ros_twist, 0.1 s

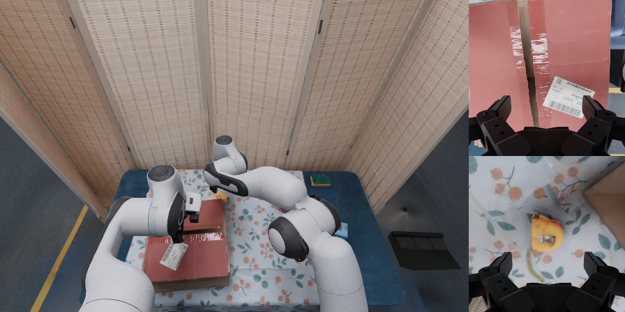R 650 135 145, 2 8 -100, -83 55 2, 85. L 337 249 316, 1 -2 -100, -100 -3 -1, 85. Camera -50 63 1132, 68 0 -74, 2 -100 1

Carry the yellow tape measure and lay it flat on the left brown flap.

right_twist: {linear: {x: -0.001, y: -0.001, z: -0.003}, angular: {x: 0.00, y: 0.00, z: 0.00}}
right_gripper: {position: 0.085}
left_twist: {linear: {x: 0.000, y: 0.000, z: 0.000}, angular: {x: 0.00, y: 0.00, z: 0.00}}
left_gripper: {position: 0.085}
